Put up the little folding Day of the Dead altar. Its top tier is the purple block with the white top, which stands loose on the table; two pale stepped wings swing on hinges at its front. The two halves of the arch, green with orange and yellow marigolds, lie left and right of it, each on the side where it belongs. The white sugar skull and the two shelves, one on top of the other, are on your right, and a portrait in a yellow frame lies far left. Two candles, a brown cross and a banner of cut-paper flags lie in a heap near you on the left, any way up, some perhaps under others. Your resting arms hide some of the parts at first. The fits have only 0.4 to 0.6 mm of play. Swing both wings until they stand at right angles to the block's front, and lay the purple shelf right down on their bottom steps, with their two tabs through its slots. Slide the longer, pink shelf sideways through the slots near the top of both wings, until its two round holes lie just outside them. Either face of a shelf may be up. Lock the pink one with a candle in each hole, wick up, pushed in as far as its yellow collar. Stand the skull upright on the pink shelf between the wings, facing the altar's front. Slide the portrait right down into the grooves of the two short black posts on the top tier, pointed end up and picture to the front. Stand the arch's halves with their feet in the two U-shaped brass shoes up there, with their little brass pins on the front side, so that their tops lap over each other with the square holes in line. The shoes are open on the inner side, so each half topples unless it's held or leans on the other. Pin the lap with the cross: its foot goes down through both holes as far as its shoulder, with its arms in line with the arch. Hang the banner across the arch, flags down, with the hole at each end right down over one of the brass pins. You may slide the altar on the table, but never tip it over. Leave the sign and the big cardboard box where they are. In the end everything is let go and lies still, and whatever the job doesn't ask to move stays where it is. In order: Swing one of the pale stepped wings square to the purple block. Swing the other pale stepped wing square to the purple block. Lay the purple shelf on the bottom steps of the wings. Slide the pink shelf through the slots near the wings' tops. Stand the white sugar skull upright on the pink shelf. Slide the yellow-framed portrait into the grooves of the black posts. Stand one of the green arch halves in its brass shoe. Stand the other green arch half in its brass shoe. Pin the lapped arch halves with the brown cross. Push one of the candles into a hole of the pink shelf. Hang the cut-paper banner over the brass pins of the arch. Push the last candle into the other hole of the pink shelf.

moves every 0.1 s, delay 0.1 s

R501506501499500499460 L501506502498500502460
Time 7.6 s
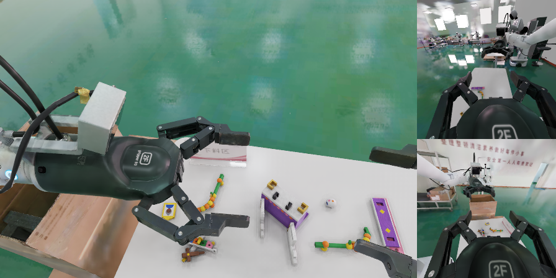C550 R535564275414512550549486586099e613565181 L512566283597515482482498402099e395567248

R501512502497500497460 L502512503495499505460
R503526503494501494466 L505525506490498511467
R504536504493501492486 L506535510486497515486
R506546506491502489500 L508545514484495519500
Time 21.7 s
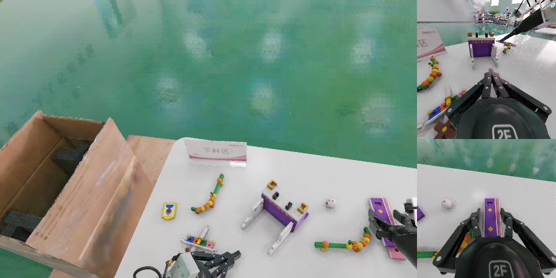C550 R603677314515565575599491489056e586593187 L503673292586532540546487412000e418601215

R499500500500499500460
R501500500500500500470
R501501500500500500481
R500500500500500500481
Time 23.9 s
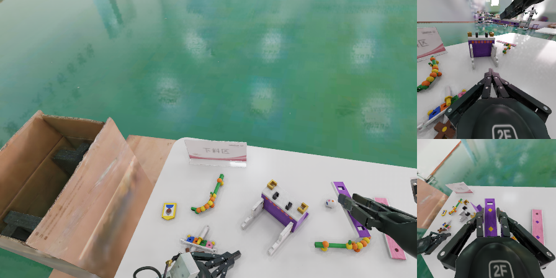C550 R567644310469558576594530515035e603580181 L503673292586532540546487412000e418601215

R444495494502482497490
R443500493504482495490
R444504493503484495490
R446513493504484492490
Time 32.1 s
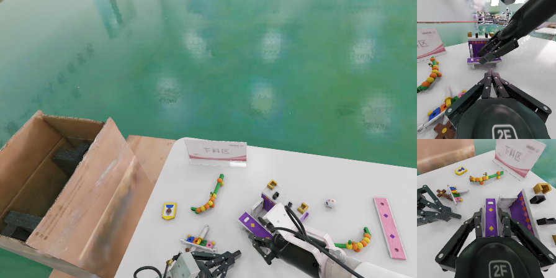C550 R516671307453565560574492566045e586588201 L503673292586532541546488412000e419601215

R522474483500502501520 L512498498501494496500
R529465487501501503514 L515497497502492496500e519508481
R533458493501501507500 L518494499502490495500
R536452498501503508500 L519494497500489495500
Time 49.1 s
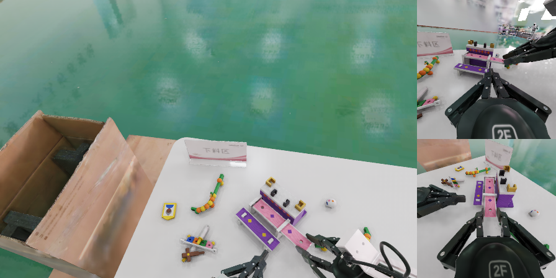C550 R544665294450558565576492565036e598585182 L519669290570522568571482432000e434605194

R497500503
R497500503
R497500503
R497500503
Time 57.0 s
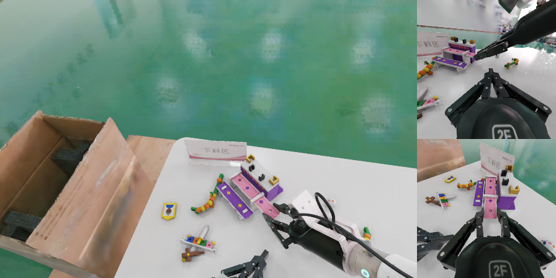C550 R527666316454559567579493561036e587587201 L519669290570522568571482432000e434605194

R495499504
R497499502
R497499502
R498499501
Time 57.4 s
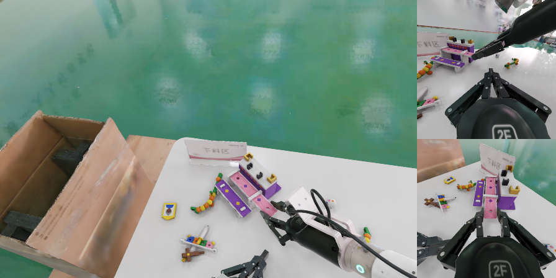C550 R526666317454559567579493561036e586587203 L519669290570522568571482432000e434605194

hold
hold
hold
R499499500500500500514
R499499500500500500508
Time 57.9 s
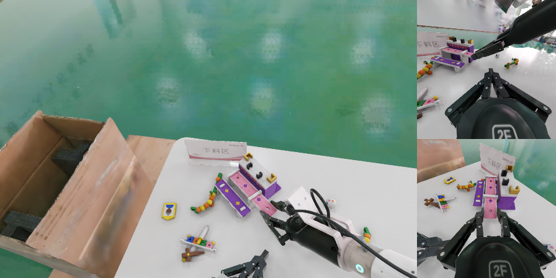C550 R526666317454559566579493561038e586587203 L519669290570522568571482432000e434605194

R500499500500500500505
hold
hold
hold
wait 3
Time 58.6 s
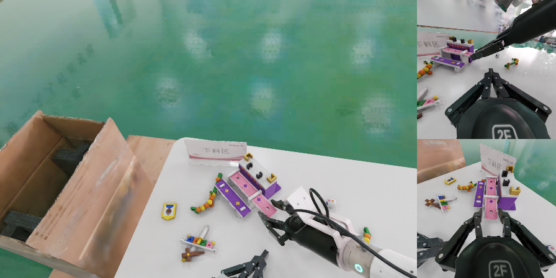C550 R526666317454559566579493561045e586587203 L519669290570522568571482432000e433605195

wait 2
L498495502499503498540
L495490503499506497540
L486480509498512496540
L482472512496518495534
L475466522495524498522
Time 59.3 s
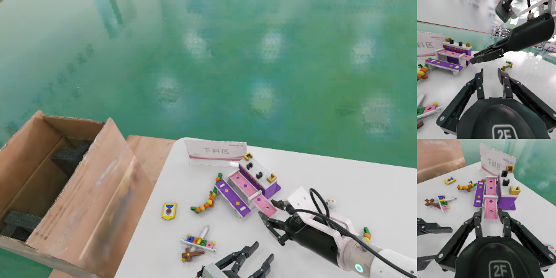C550 R526666317454559566579493561045e586587203 L517663291580520557561473425045e422602204

L475464526493528500512
L479468535491527509500
L486475539490525517500
L490481543491519524500
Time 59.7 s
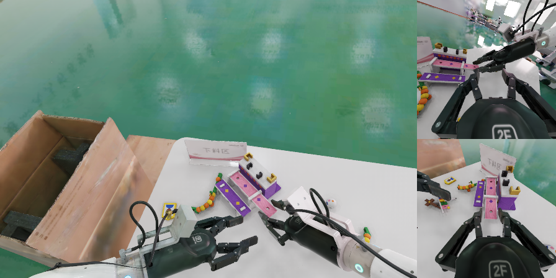C550 R526666317454559566579493561045e586587203 L510650303593533515529459414062e405580241

L492484544493514528500
L498487546497508530500
L501491549500504532500
L511498550505499529500
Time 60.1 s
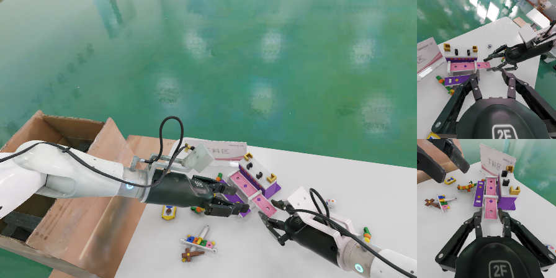C550 R526666317454559566579493561045e586587203 L507647318575566500535460415062e411556266

L518504554509495527500
L520511544510494522500
L523509539511494517500
L516509524507496510500
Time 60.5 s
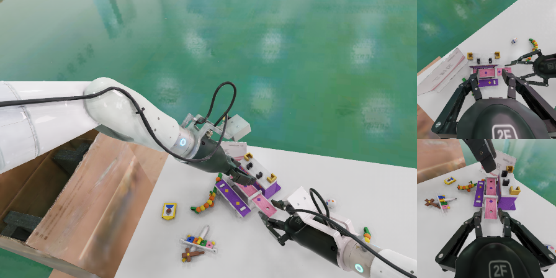C550 R526666317454559566579493561045e586587203 L513651338545588516556486418062e434538279

L513504515505499506500
L504502508502499503500
L504499502
hold
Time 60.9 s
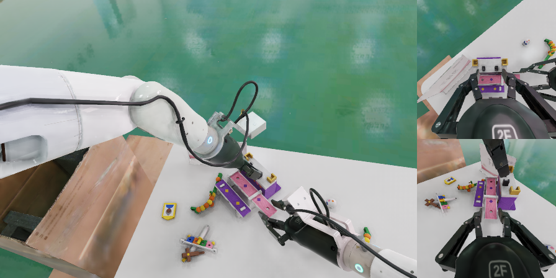C550 R526666317454559566579493561045e586587203 L516652342540590520558492419062e444535280

hold
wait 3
R501499499 L503505501
R502499498500501501500 L506510503501500499500
R503499498501502501500 L507517501
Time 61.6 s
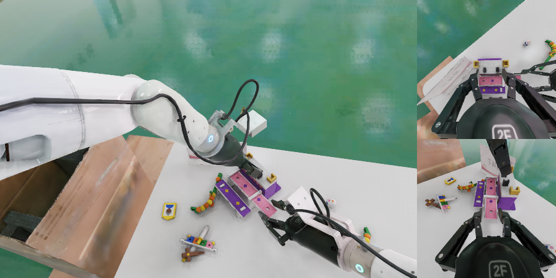C550 R526666317454559567579493561045e586587203 L517652343540589520557493418062e445536280

R502499497501503501500 L507518502
R503498498500503501500 L507514501
R503499497500502501500 L505510498
R502500498 L502506498
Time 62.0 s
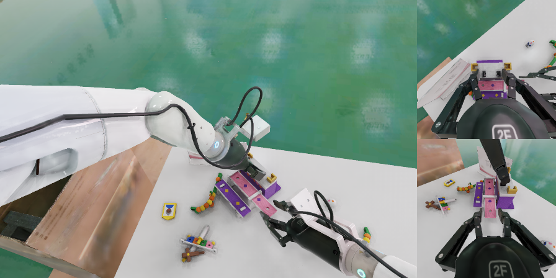C550 R527665316456558569581494558045e588587200 L520657345541589521557493418062e448541279

L500503499
L500502498500500500472
L500502498500500500472
L499501500500500500480
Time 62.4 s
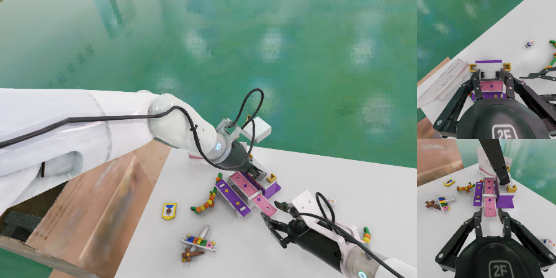C550 R527665316456557569582494557045e588587199 L520658344541589521557493418052e448542279

L499501499500500500485
L499501499500499500485
L499501500500499500485
hold
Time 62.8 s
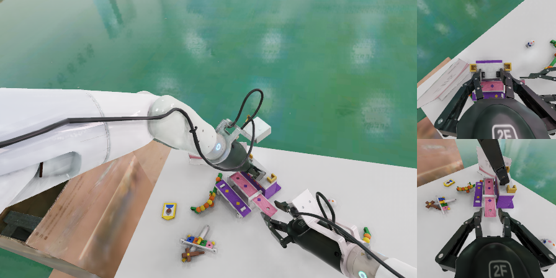C550 R527665316456557569582494557045e588587199 L520658344541589521558493419050e448542279

hold
hold
hold
R500500500500500500495
R500500500500500500495
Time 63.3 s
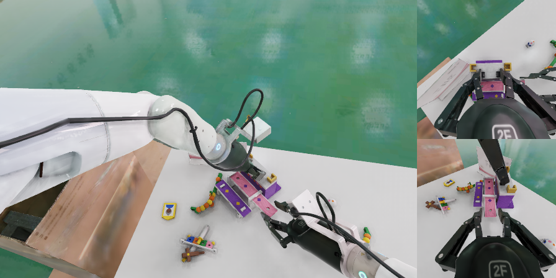C550 R527665316456557569582494557044e588587199 L520658344541589521558493419050e448542279

R500500500500500500494
R500500500500500500494
R500500500500500500494
R500500500500500500494
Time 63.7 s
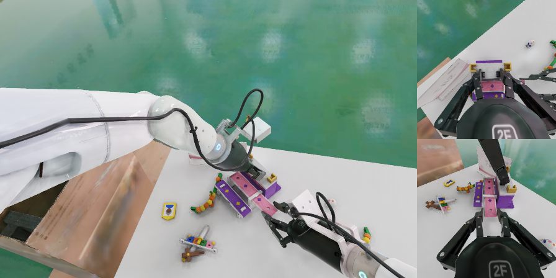C550 R527665316456557569582494557036e588587199 L520658344541589521558493419050e448542279

R500500500500500500494
R500500500500500500495
R500500500500500500495
R500500499500500500507
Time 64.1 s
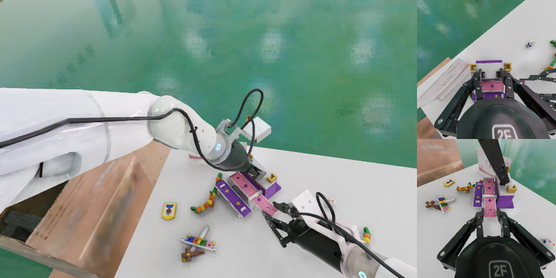C550 R527665316456557569582494557036e588587199 L520658344541589521558493419050e448542279

hold
R499500500
R498500501
R497500502
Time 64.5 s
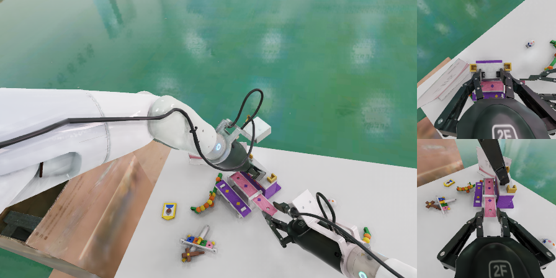C550 R527665316456557569582494557036e588587199 L520658344541589521558493419050e448542279

R497500503
R496500505
R495499506
R493499508
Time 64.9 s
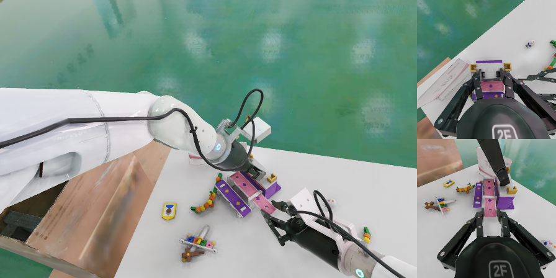C550 R526665317456557569582494557036e587587201 L520658344541589521558493419050e448542279

R492500510
R492500511
R492499510
R494499508
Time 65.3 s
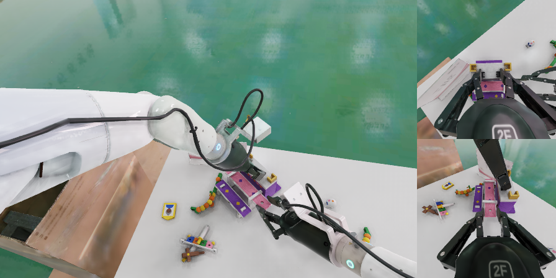C550 R524665321456557569582494557036e584587204 L520658344541589521558493419050e448542279

R495499506
R497500504
R498500502
hold
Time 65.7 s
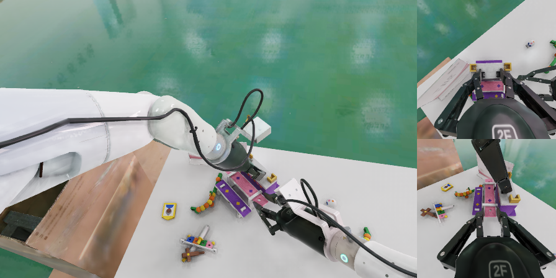C550 R522665323456557569582494557036e583587206 L520658344541589521558493419050e448542279

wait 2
R499499501500500500490
hold
R499500500
R499501500
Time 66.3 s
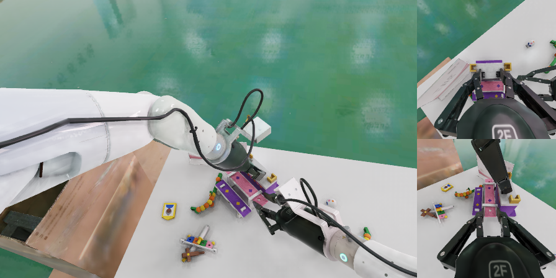C550 R522665323456557569582494557036e582587206 L520658344541589521558493419050e448542279

R500501500
R501500499
hold
hold
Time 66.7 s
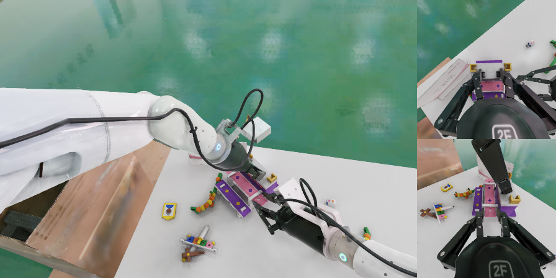C550 R522665323456557569582494557036e582587206 L520658344541589521558493419050e448542279

R500500499500500500514
R500500499500500500510
R500501499500500500507
R502502499
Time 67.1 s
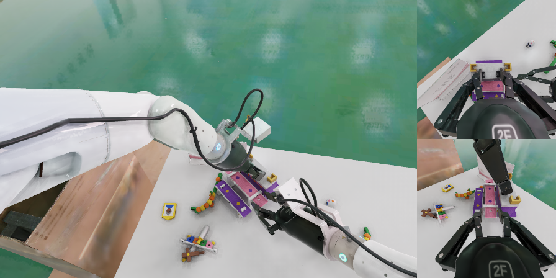C550 R522665323456557569582494557044e582587206 L520658344541589521558493419050e448542279

hold
hold
hold
hold
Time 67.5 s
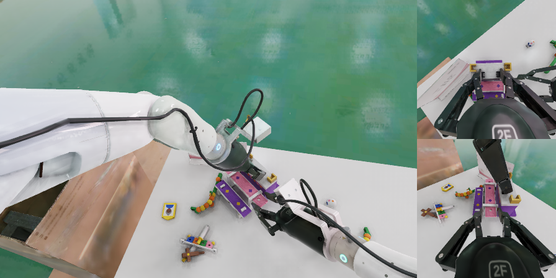C550 R522665323456557569582494557044e583587206 L520658344541589521558493419050e448542279

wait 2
R503497496
R505494493
R513487484500500499511
R520482477500502499511
R534480475502505499508 L501500498
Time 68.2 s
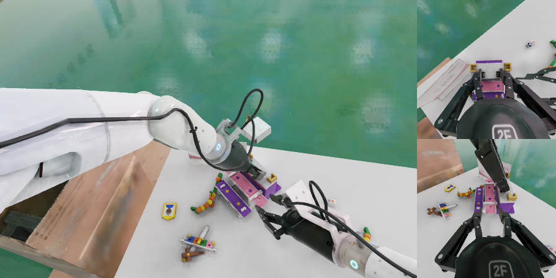C550 R526661318456557569583496556050e589585201 L520658344541589521558493419050e448542279

R540480474503507500500 L502500496
R543487478502508502500 L505500490
R543489485504507504500 L508499485500500500490
R545494492505512506500 L512499480
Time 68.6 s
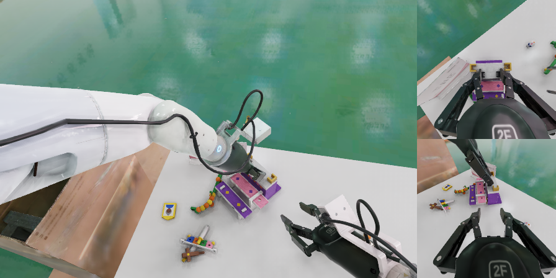C550 R541654309462555575587494548055e600582186 L520658343540589522560493420050e448540280

R550500495504518507500 L515499479500500500490
R549510498504520504500 L517499478
R543511504506521501500e485515481 L518499477500501500490e516486500
R531517508502521499500 L519499476e519485498
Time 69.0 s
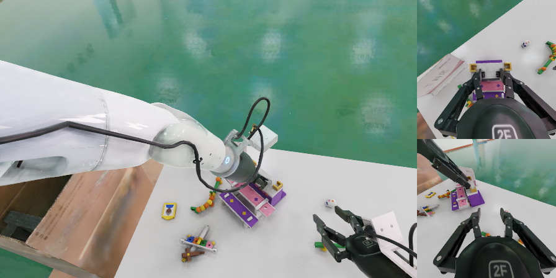C550 R561656307479547586597498525055e597586174 L523658336540589524562493422050e452533280

R520519511499518495500 L518499477501501500490
R518525517494521499500e493501545 L517499478
R521535520492522498500e478509549 L518499478501503501490e509497498
R514534513493516499500e474512534 L515499484
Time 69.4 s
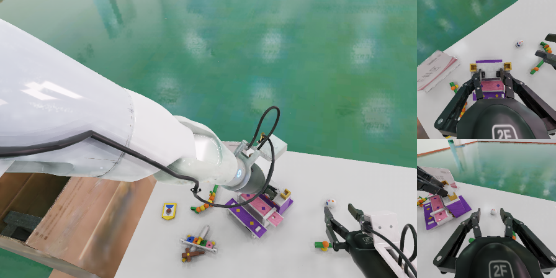C550 R571665313507549587600492497055e592590181 L527658329538589524565493424050e461527279

R504517510498508500500 L512499489
R502505506 L508499493500502499514
R499500503 L507499495500502499513e494505501
L507499495499501499510e495505501
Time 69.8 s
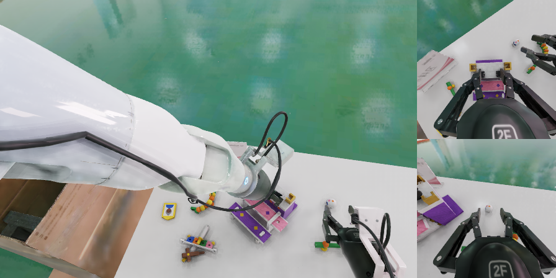C550 R572670315513551585599492490055e586593188 L529659327538589525564494423055e460528279

L505499498
L505499498
L505498498
L505498498
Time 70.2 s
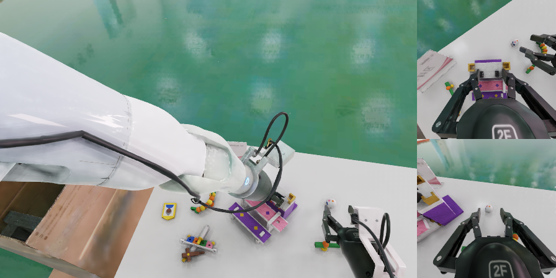C550 R572670316513550585599492490055e586593188 L529659326538589524564493423061e459529279

L505498498
L504498498
L503499498
L503499499
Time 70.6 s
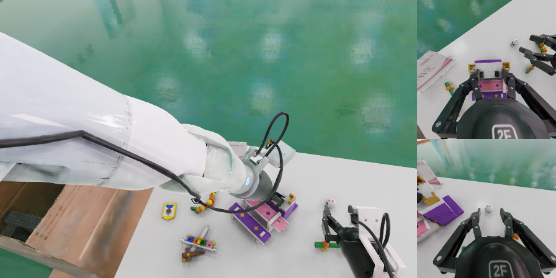C550 R572670316513550585599492490055e586593188 L529659326538589524564493423061e459529279

L502499499
hold
hold
R500508506500502501489 L500499501
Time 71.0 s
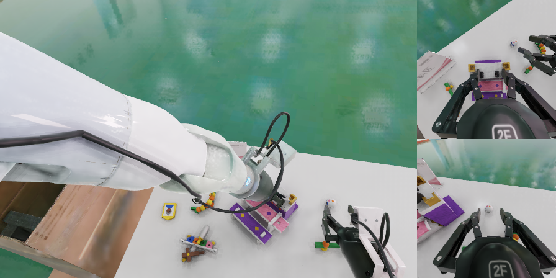C550 R572670316513550585599492490055e585593188 L530658326539589524563493423061e458529279

R500516513500503502490 L499499502
R498517516500502502492 L499494501e488503502
R499513517 L499489500e484501502
R500508514 L488481500502503502509
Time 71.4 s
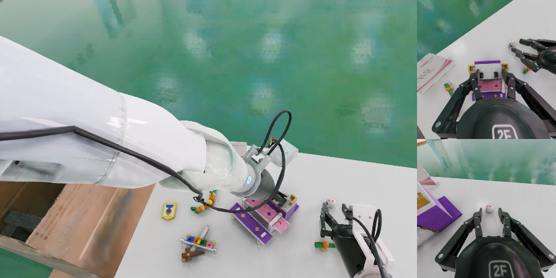C550 R572676321514551585599495486045e579595192 L531656325540589523563492423062e456527279

R501505510 L480473500503508505509
R501502505 L464485508507517511506
R501500502 L455502507509523515500e478496500
R501500501500501500462 L450513503509525517500e475506501
